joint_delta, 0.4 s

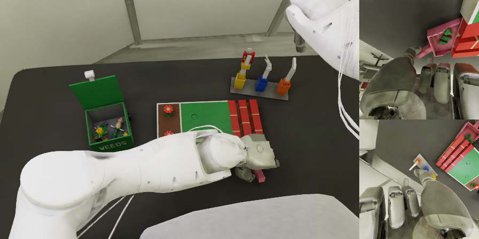R joints 105 -15 -27 38 -92 48 -8, 656 -269 228, -12 -46 -88, -97 24 1, 27, tips -50 -72 197, -46 -106 197, -28 -73 100, -8 -77 94, 10 -85 84. L joints 79 -11 -18 78 -116 1 5, 376 -154 36, 2 -21 -98, 48 -85 19, 32, tips -51 72 195, -49 113 193, -28 77 99, -7 79 94, 11 86 83. Camera 174 71 766, 45 -2 -89, -4 -100 0

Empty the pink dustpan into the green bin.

R500500500500500500500503i500500500l500500500 L486513494476494488502468t503506498i503493498
